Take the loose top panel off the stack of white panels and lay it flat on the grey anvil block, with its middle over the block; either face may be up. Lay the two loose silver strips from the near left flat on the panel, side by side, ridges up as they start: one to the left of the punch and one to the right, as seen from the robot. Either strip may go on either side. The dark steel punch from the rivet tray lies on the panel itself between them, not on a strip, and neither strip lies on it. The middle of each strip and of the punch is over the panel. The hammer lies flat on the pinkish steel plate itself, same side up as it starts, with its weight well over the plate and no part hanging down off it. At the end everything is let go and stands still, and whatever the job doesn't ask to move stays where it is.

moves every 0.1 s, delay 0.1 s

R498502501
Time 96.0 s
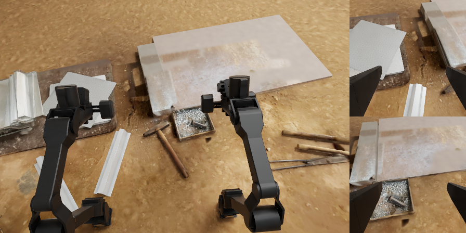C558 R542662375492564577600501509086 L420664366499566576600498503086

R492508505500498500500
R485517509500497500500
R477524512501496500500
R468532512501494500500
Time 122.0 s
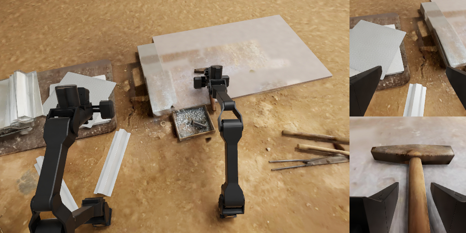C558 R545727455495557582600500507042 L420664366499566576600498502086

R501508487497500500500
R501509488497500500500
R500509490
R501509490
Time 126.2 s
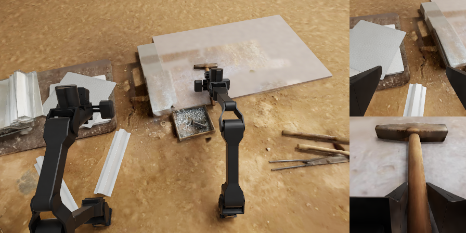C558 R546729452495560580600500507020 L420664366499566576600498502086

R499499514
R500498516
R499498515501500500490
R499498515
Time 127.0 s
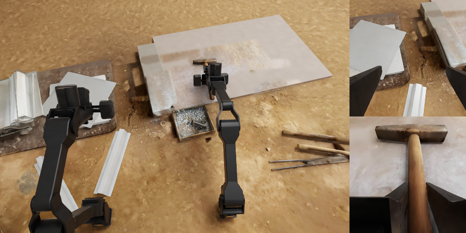C558 R545729462495559580600500507020 L420664366499566576600498502086

R500499502501500500525
R500500500500500500524
hold
R500499500
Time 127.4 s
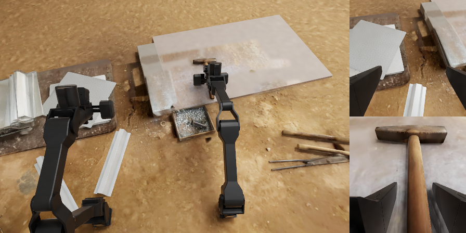C558 R545729462495559581600500507046 L420664366499566576600498502086

hold
R500491499501500500500
R500483499503500500500
R500473497506500500494
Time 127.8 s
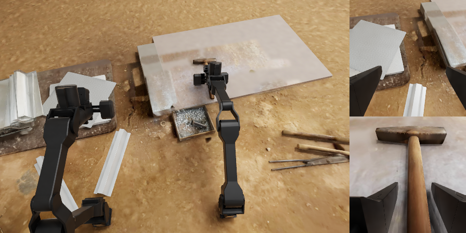C558 R545727462495558581600500507044 L420664366499566576600498502086

R500466496508500500494
R500479496505500500500
R501493498
hold
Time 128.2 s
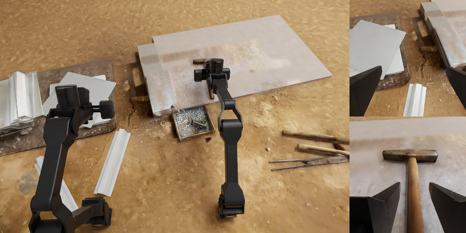C558 R545717462495551586600499507038 L420664366499566576600498502086

hold
R499502498499499499500
R496503491496496497500
R492506480492491493500
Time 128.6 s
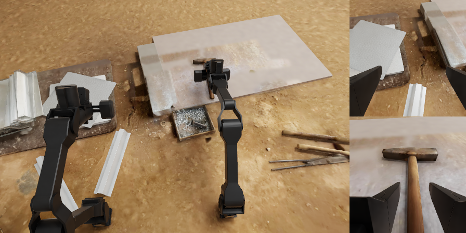C558 R545718461495553585600499507038 L420664366499566575600498502086

R487507469488486490500
R484508459486482487500
R482509448484478487500
R481510438483475487500
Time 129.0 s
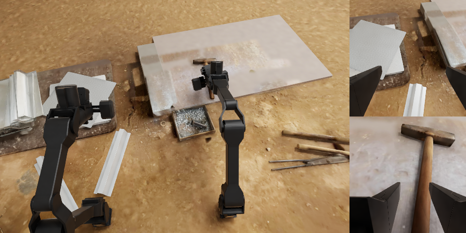C558 R540721447487567573595488529038 L420664366499566575600498502086

R481509430482473488500
R482508424483472489500
R482506420484471491500
R485505421485471494500
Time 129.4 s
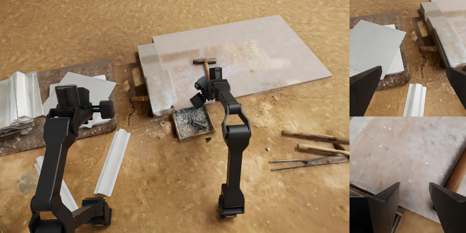C558 R532723418475585547575486565038 L420664366499566575600498502086

R488503424487474497500
R489500431489477499500
R491500442491481500500
R493499457494486500500
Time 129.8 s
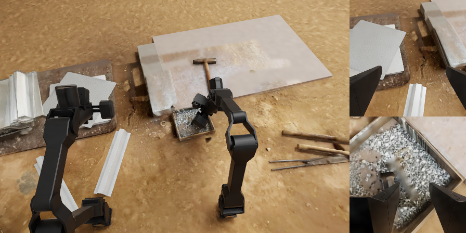C558 R527723388466591521548497588038 L420664366499566575600498502086

R497499473496491500500
R499499489499496500500
R499499498
hold
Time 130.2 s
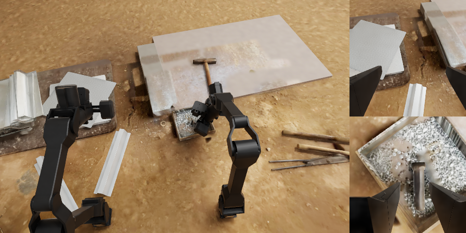C558 R525723379463592513538502592038 L420664366499566575600498502086

hold
hold
R500504501
R502507502500499501500
R502509503
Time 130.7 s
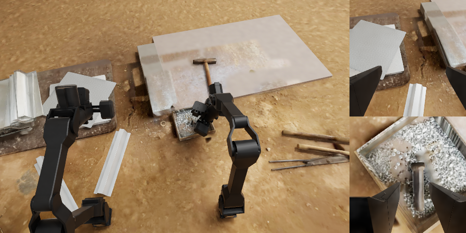C558 R525723379463592514538501593038 L420664366499566575600498502086

R502508503500498500500
R501507502
R501504502
R501505501
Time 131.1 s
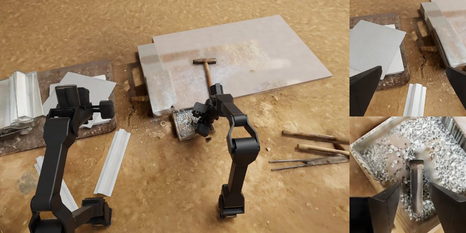C558 R526726380463592513536502593038 L420664366499566575600498502086

R501505501500499501500
R500505501
R500504501
R500504501
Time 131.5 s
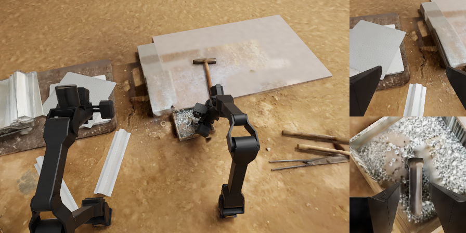C558 R526728380462592513535502594038 L420664366499566575600498502086

R501505501
R501504501500499500500
R500504501
R500505500
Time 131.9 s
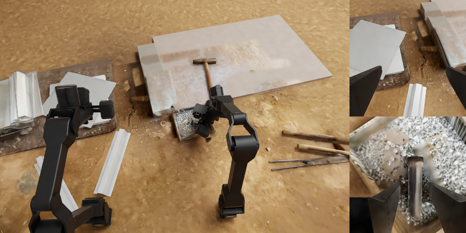C558 R526730381462592512535502594038 L420664366499566575600498502086

R500505500
R500505500
R500503500
R500502500
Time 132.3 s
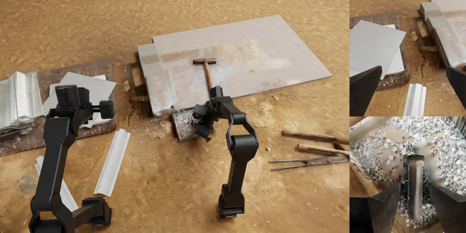C558 R526731381462592512534502594038 L420664366499566575600498502086

R500503500
R500503500500500500462
R500501500500500500462
R500500500500500500477
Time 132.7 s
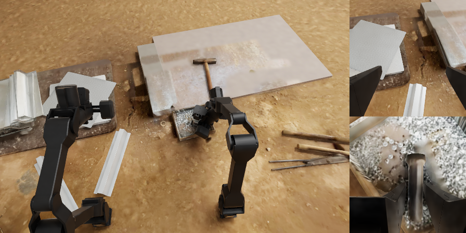C558 R526732381462592512534502594019 L420664366499566575600498502086

R500500501500500500486
R500500500500500500486
R500499500500500500486
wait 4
R501494500
R501487501
R505479502501506501490
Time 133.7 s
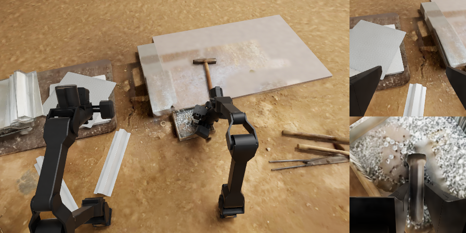C558 R527731380462592512534503594015 L420664366499566575600498502086

R508474504502511501490
R513474504502516502490
R515474505502518502490
R516476505502519502490
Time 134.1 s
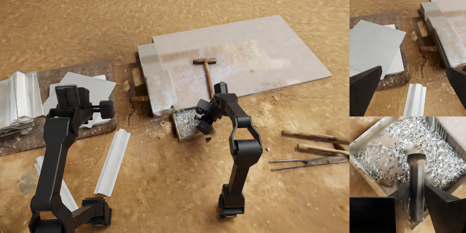C558 R530722382463591519548501587015 L420664366499566575600498502086

R518478506502519503490
R519479505503518503490
R520481505503518503490
R521481506503518503490
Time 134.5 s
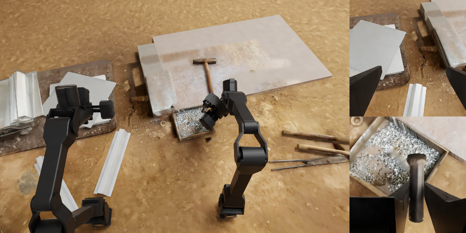C558 R538713385467589531569501572015 L420664366499566575600498502086

R521481506503518504490
R514488504502511502490
R504495502501504501490
hold
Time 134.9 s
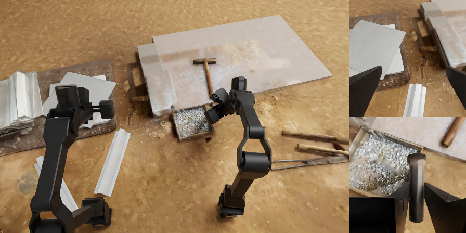C558 R545708387471587540582502557015 L420664366499566575600498502086

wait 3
L498500502500500501500
L493502508499500504500
L485504517498501508500
L477506525497502512500
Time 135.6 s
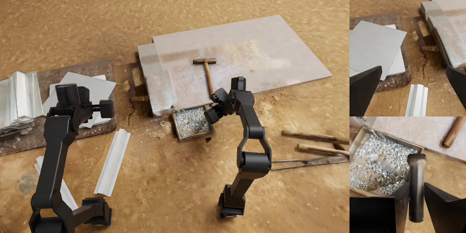C558 R544708387471587540582502557015 L419664368498566575600501502086

L469509532496502516500
L462513537494502518500
L455518540492503520500
L448523540490504521500
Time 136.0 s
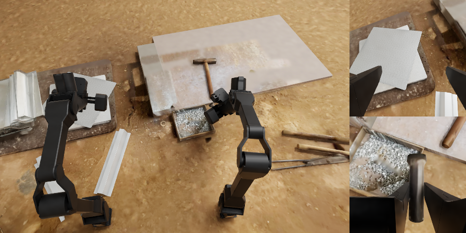C558 R544708387471587540582502557015 L406669381486570570597523497086

L444530539488505522500
L439535536487505522500
L436540532486505521500
L436543526485505519500
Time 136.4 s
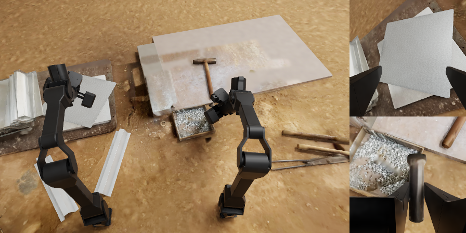C558 R544708387471587540582502557015 L383682396469574560586549484086

L437545520485506518500
L440546515484506516500
L446545509485505514500
L453540505487504512500
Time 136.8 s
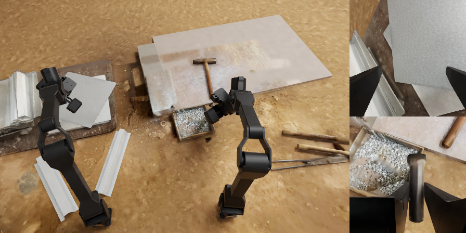C558 R544708387471587540582502557015 L359702403457577547571561464086

L463534502489504509500
L472525500492503506500
L483515499495501503500
L493505500
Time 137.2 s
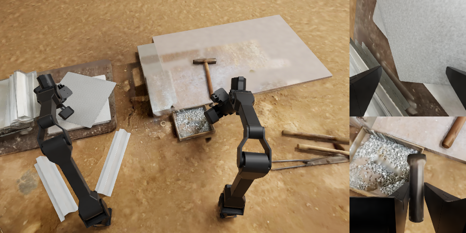C558 R544708387471587540582502557015 L345715404451578538562562452086

hold
hold
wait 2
L500505501
L499513502501500500500
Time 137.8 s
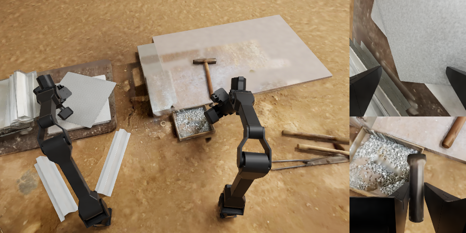C558 R544708387471587540582502557015 L344716404450578538561562452086

L498512502
L498512502
L498512502
L503511500
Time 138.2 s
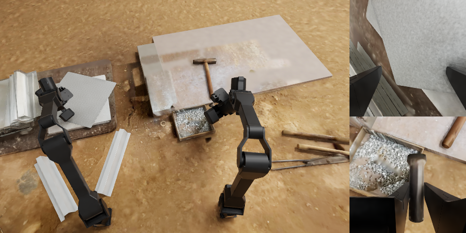C558 R544708387471587540582502557015 L344720405450577538561563452086

L509509495499501500500
L512510491
L510509493499502499500
L512507494
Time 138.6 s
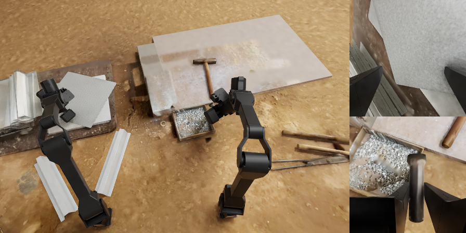C558 R544708387471587540582502557015 L345720404448575541559566454083

L514509493498502499500
L513509494497502499500
L513509496498502499500
L516509496498502499500
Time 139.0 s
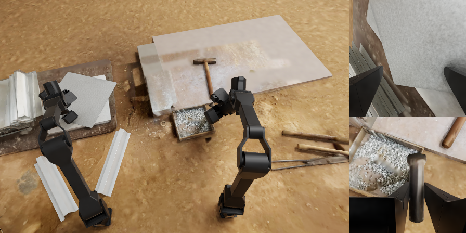C558 R544708387471587540582502557015 L349720402448575541558566453082

L515510496498503498500
L515510496498503498500
L517509496499503498500
L516510497498503499500
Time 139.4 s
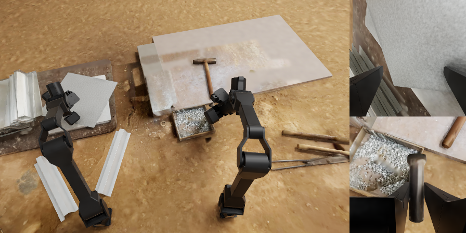C558 R544708387471587540582502557015 L353720401449575543557566452082

L516510498498503499500
L518510498498503498500
L517510498498503498500
L517510499498503498500
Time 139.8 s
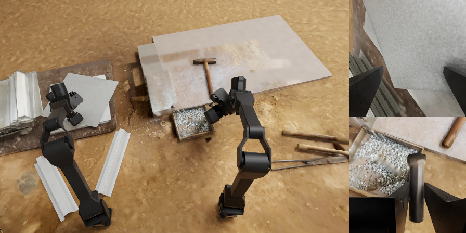C558 R544708387471587540582502557015 L357720401450574544555567450082

L518510499498504498500
L517510499498504498500
L517511500498503498500
L519510501498504498500
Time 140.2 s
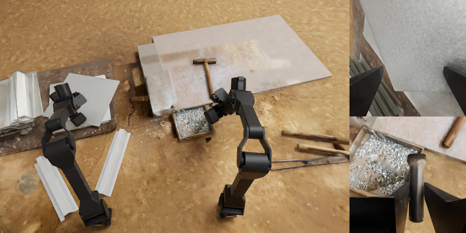C558 R544708387471587540582502557015 L361720401451574546554567449081

L518510501498504498505
L519510501497504498505
L520509501498504499505
L519510502498504498500
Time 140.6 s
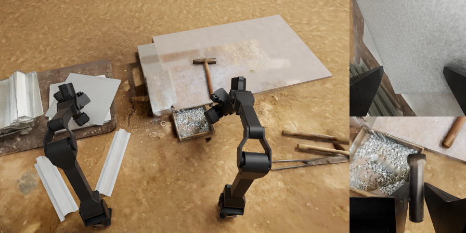C558 R544708387471587540582502557015 L366720402452574547552567447082

L529511504498506497500
L525510502497505499500
L526508504498506497500
L522508503497505498500
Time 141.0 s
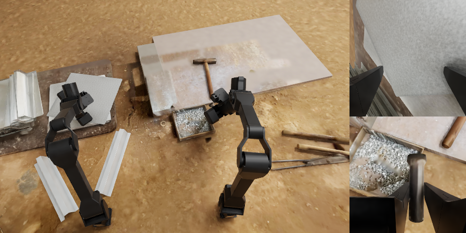C558 R544708387471587540582502557015 L369720403454574548551567446082

L537509508498508496500
L527508505498505499500
L517508506499504498500
L518509506498504498500
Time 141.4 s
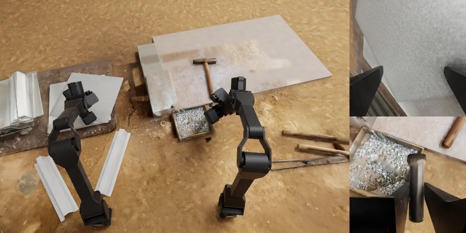C558 R544708387471587540582502557015 L376720405456575550548566442082

L517507506498504499500
L520509507498505497500
L520507508498504498500
L516508507499504498500
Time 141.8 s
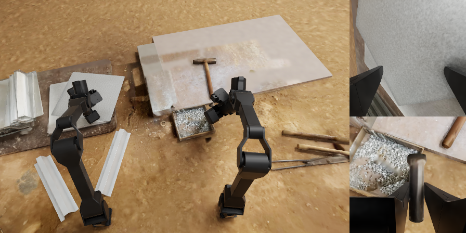C558 R544708387471587540582502557015 L380720407458575551546566440083

L522508510499505498500
L519506510498504500500
L515506508499503499500
L512506508499503498500
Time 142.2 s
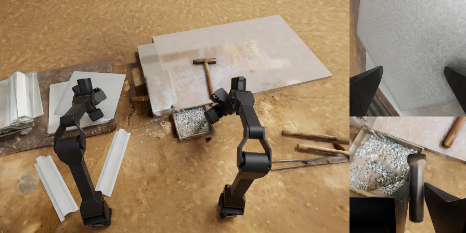C558 R544708387471587540582502557015 L385720411460575552543566438083

L514506509498504498500
L520505514499504498500
L516505511499503499500
L528504521500506497500
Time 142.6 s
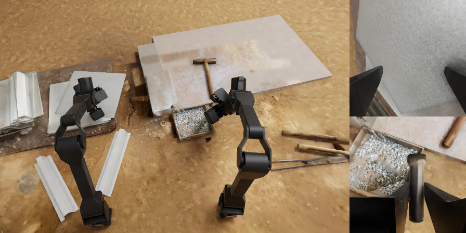C558 R544708387471587540582502557015 L386720412462576553543565437083

L529503523500505499500
L520503517500504500500
L518502515501504498500
L519500519501503499500
